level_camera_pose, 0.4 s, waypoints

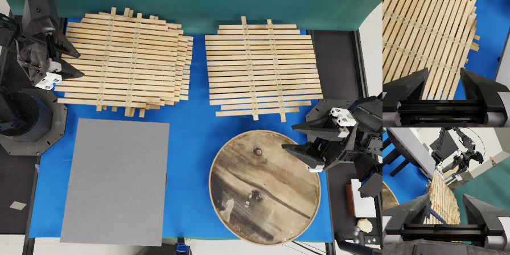R 244 519 100, -100 -5 6, 7 -81 58, 48. L -234 544 276, 57 81 9, 29 -10 -95, 48. Camera 791, 5 97 23, 100 -5 0
R561630275400495506507419558048 L442636319557581509529490405048

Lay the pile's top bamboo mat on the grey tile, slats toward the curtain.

R579648271402497520505401512028 L428649329542590485556462427024
